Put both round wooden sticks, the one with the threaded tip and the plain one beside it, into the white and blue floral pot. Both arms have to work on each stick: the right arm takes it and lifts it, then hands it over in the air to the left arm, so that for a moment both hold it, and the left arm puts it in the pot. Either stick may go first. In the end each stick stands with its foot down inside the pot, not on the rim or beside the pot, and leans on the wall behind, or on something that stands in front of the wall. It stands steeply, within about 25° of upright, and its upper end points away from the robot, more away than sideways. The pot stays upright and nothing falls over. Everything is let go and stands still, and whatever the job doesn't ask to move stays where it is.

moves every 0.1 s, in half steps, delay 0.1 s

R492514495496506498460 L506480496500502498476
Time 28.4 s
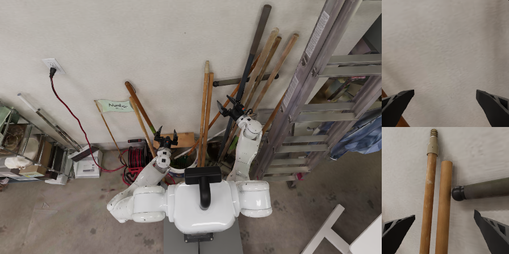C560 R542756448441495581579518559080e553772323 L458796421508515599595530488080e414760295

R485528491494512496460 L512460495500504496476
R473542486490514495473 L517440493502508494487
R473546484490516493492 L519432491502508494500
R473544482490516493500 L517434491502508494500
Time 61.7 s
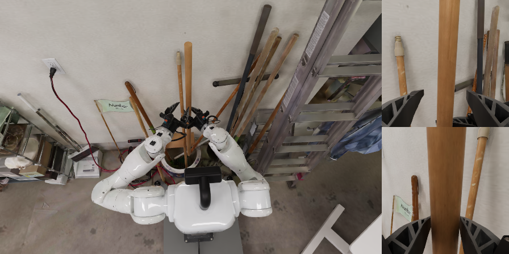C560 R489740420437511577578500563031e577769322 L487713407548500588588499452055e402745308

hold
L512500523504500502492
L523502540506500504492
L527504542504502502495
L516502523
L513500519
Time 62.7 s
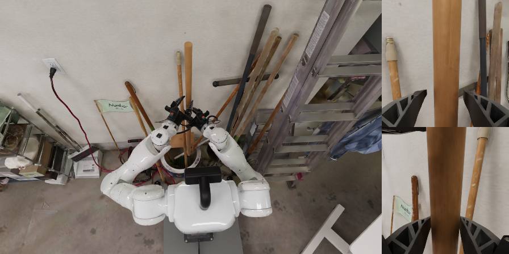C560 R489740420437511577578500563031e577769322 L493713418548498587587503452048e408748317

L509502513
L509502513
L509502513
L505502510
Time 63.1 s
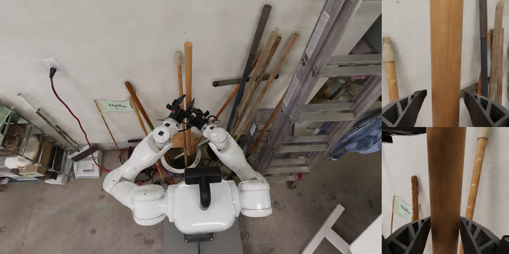C560 R489740420437511577578500563031e577769322 L495713421548498588588503452048e410748320

L504500506500500502460
L502500502500500502460
L498502502500500500466
L498502502500500500466
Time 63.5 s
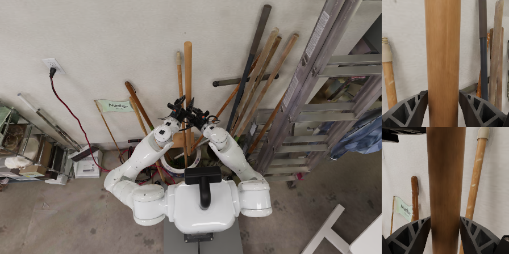C560 R489740420437510577578500563031e577769322 L496713421549499587587503451035e411748321

L498502502500500500466
L498502502
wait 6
R500500500498500500519
R500500500500500500519
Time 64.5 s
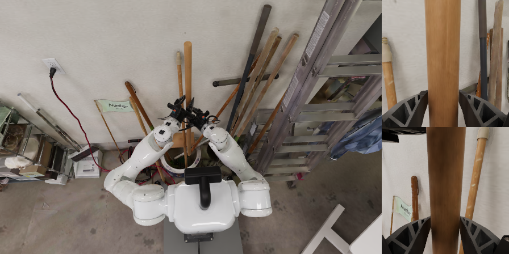C560 R489740420437511577578500563032e577769322 L495713421549499587587503451035e411748321

R500500500500500500516
R502508500 L504490496
R502508500 L504492496
R502506502 L502492498
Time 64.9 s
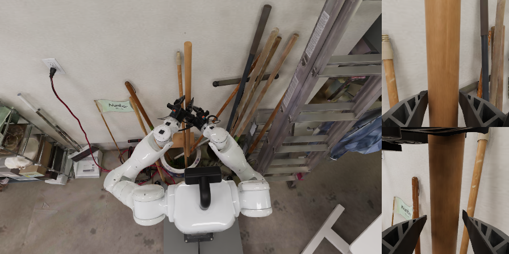C560 R489739420437510577577500563049e577769322 L495714422549499587587503451035e411748320

R500504502 L502496498
hold
hold
hold
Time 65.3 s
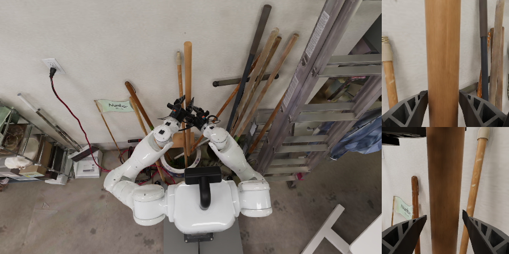C560 R489739420437511577578500563049e578769321 L495713421549499587587503451035e410748320

hold
R513498485 L494506500
R524496470 L488514497
R533496462 L478526497500496502490
R537496458 L472534496
R536498466 L462546493498496500490
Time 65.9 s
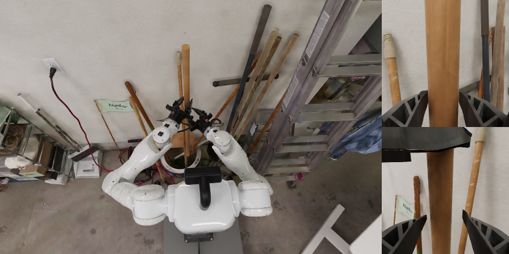C560 R494738414437511577577500563049e581769317 L493716421548498588588503452035e409748317

R532502474 L455556491498494500490
R519502485 L468542494
R517502489 L470544494496496502490
R521502491 L460548493498496500490
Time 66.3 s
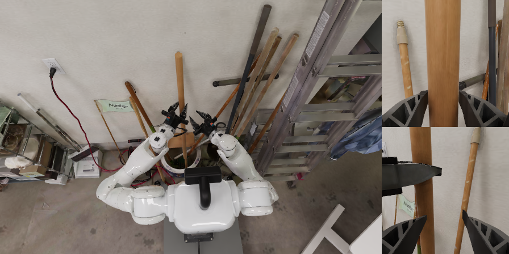C560 R499739409437511577578500563049e586769311 L486725419545499589589502455035e404747309

R525504492 L455562491498494500490
R526506494 L458568493498494500490
R526506496 L464574494496494502490
R526508498 L466574496496494502490
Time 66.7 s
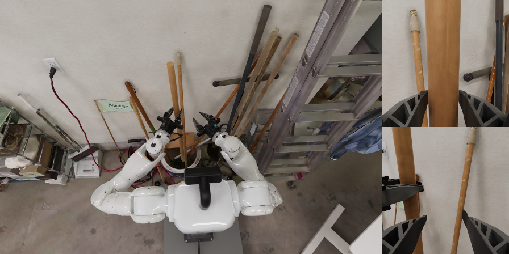C560 R505740408437511577578500563049e591768307 L477738418541498591591501459035e401746301

R526508500 L476578496
R526508500 L484580497498496502490
R526508502 L486582497496494502490
R526508502 L492580497496494500490
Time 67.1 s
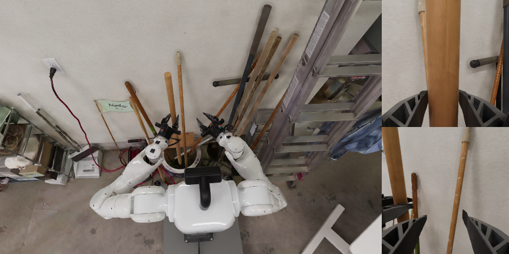C560 R510741408437510577577500563049e594766304 L473752417538499593593502462035e402748296

R528510502 L496580498
R528510502 L500580500498496500490
R528512502 L500580500498496500490
R526510502 L500580498498496500490
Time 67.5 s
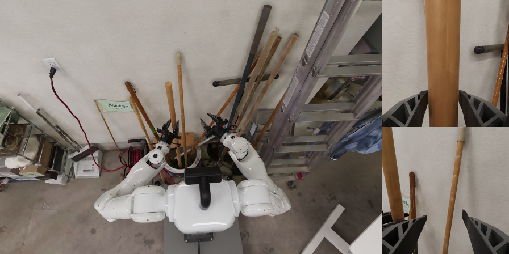C560 R514742408437510577577500563049e597764301 L473765417535499594594501465035e405752295

R524510502 L500574498498496500490
R516506501 L500550498
R514506501 L500540500498498500490
R514504501 L500538500
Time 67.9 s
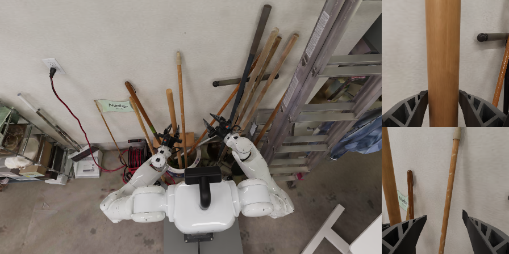C560 R518744408437511577578500563049e600763299 L472778417532499595595501468035e409756295

R514506501 L502538498
R510504501 L500530498500498500490
R508504501 L500526498
R506502500 L500522498
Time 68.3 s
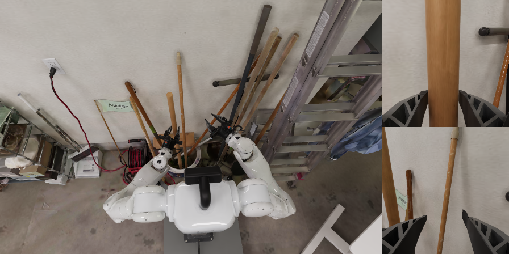C560 R520745409437511577578500563049e600762298 L472783417531499595595501469035e411758295

R506502500 L500520498
R506502500 L502518498
R506502500 L502518500498500502490
R506502500 L502518500
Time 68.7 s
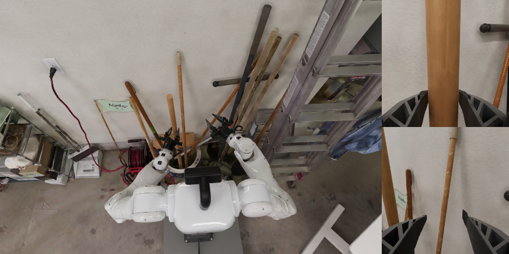C560 R521745409437511577578500563049e601762297 L472787417531499595595501469035e413759295

R504500500 L502510500
L500504498
hold
hold
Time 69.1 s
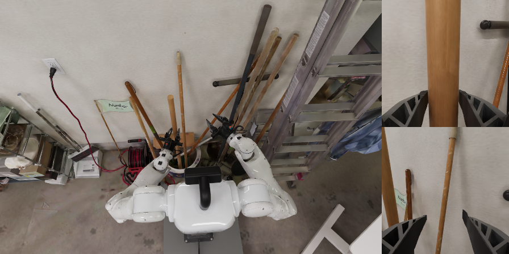C560 R522745409437511577578500563049e601762297 L472788417531500595595501469035e413760295

L502504500
L500508500
L500510500
L502510500
L502510500
L502510500
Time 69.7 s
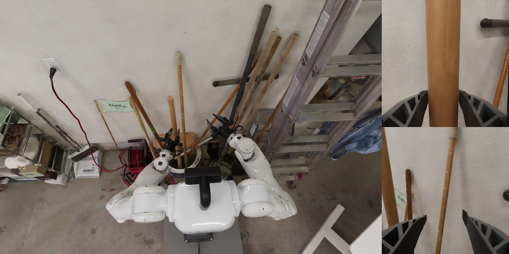C560 R522745409437511577578500563049e601762297 L472790417531500595595501469035e414760295

L502510500
L502510500
L502510500
L500510500
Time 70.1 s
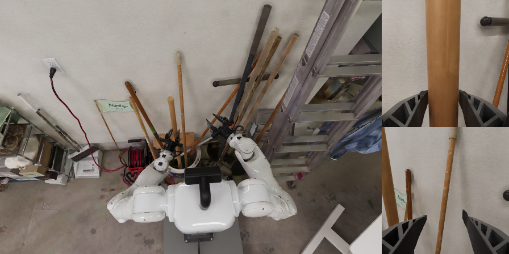C560 R522745409437511577578500563049e601762297 L472792417531500595595501469035e414761295

L502508500
L502510500
L502510500
L500510500
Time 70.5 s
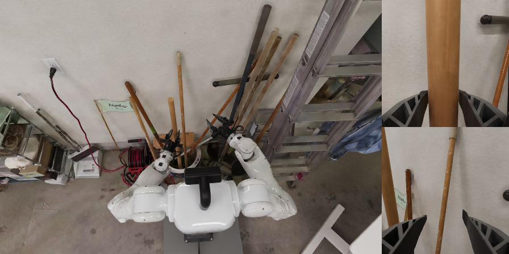C560 R522745409437511577578500563049e601762297 L472793417531500595595501469035e415761296

L500510498
L502514498
L502518498
L500520496
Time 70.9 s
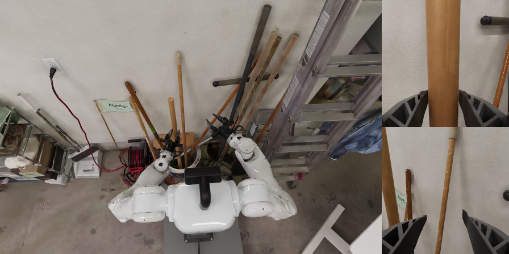C560 R522745409437511577578500563049e601762297 L472793418531498595595501469035e416762296

L500524496
L500500500500500500490
hold
hold
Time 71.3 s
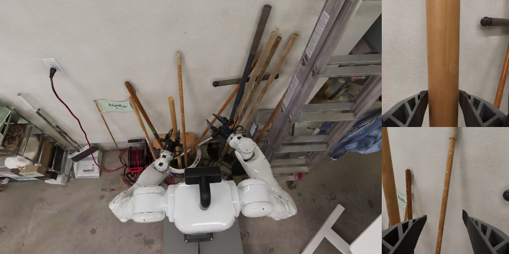C560 R522745409437511577578500563049e601762297 L472793418531497595595501469035e416762296

L498504500
L495506516
L494506534496500500490
L490506555492500499490
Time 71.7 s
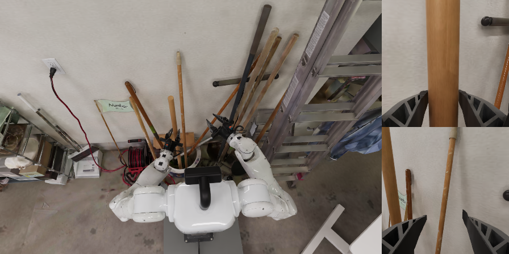C560 R522745409437511577578500563049e601762297 L472793421531498595595500469035e417762299

L487508567488500499490
L488508561490500499490
L490508561492500499490
L489510567490500499490
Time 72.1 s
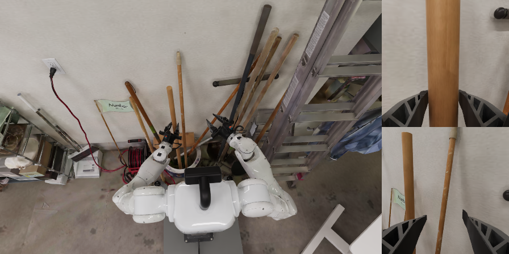C560 R522745409437511577578500563049e601762297 L470795434531504595595497469035e420762307

L485510573490500499490
L489506547494498500490
L489508543494498500490
L493510550492500497490
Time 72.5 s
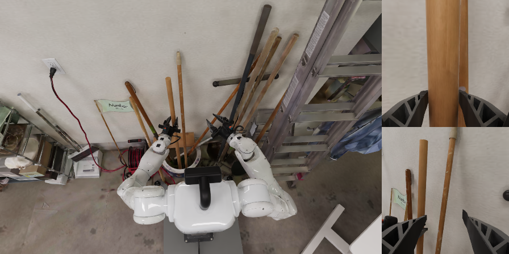C560 R522745409437511577578500563049e601762297 L468796445531509594595495469035e424762315

L490510551492500497490
L495508542494500500490
L498506528
L499504522496500500490
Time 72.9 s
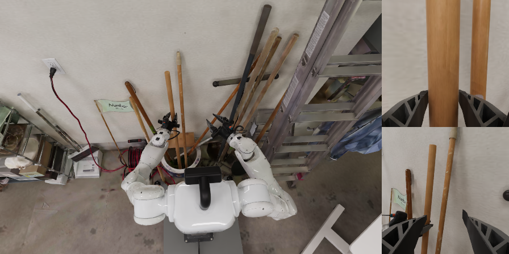C560 R522745409437511577578500563049e601762297 L466798453531513594595493470035e428761322

L499504520
L499504520
L499504516498502498490
L499504516
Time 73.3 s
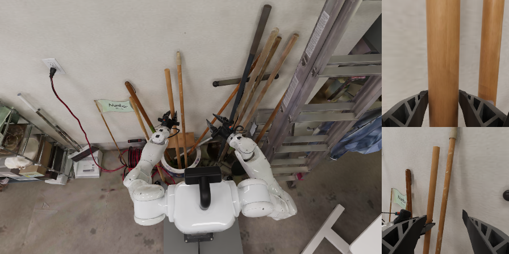C560 R522745409437511577578500563049e601762297 L466799457532515594595492469035e430760326

L499502516496500500490
L501502514
L499502510
L502500506
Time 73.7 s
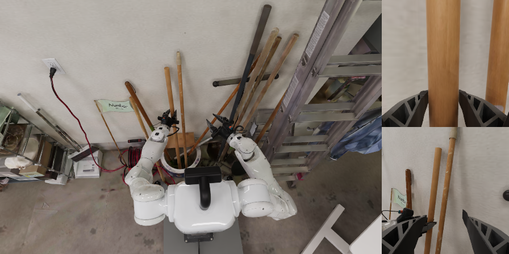C560 R522745409437511577578500563049e601762297 L465799459532516593595492469035e431759328

hold
hold
hold
L502500500500500500514
L502500500500500500511
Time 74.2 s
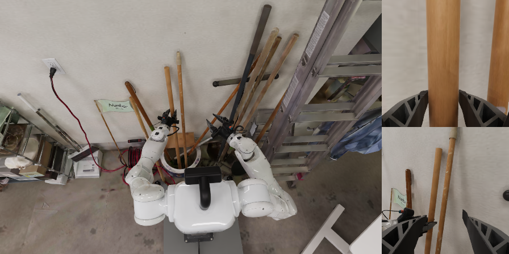C560 R522745409437511577578500563049e601762297 L465799460532516593595492469035e432758328

L502500500500500500509
L500504498
L495504488
L492502477
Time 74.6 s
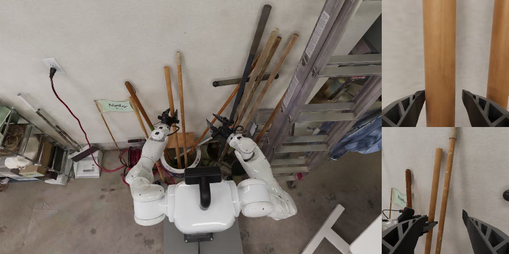C560 R522745409437511577578500563049e601762297 L466798459532515593595492469045e430759327

L483500461
L479496452
L481498455
L488500475
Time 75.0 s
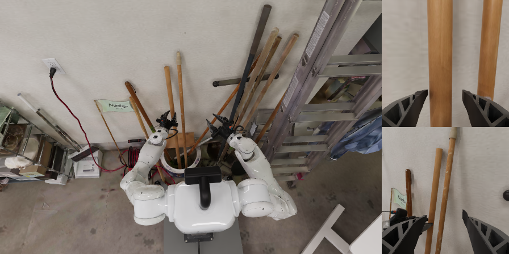C560 R522745409437511577578500563049e601762297 L463797451532516594595492469045e425760321

L489500481
L487500479
L488502477
L489502481
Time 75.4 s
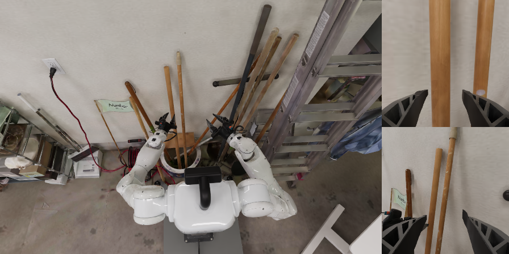C560 R522745409437511577578500563049e601762297 L462797447532516593595492469045e422760317

L491500483
L491500485
L491502485
L489502485
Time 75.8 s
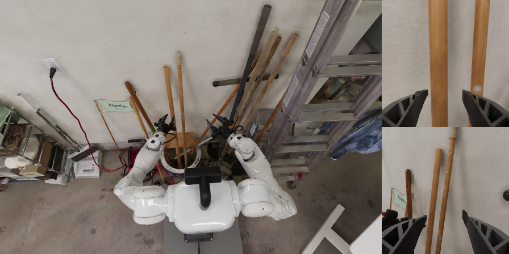C560 R522745409437511577578500563049e601762297 L461796445532516593595492469045e419760314

L491502489
L494502496
L496502500
L496502500
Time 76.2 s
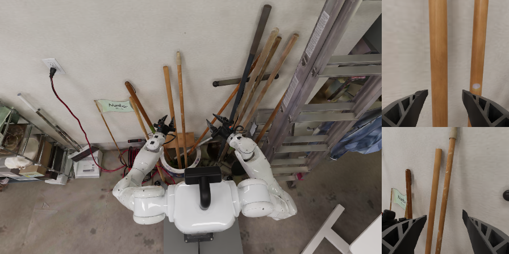C560 R522745409437511577578500563049e601762297 L460796443532516593595492469045e419759313

L496502500
L496502500
L496502500
hold
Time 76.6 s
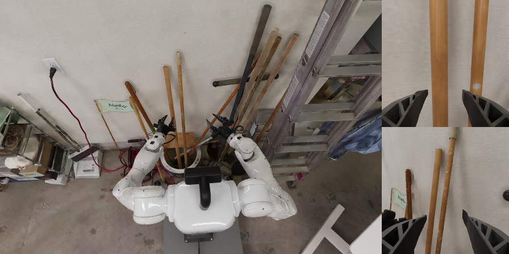C560 R522745409437511577578500563049e601762297 L460796443532516593595492469045e418759313

hold
hold
hold
hold
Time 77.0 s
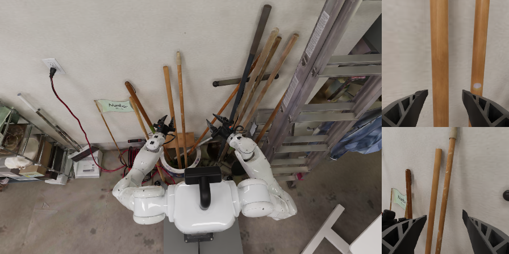C560 R522745409437511577578500563049e601762297 L460796443532516593595492469045e418759313

hold
hold
hold
hold
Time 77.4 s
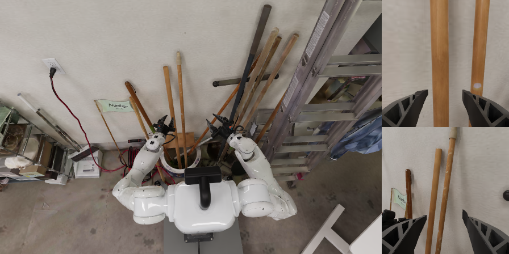C560 R522745409437511577578500563049e601762297 L460796443532516593595492469045e418759313

done
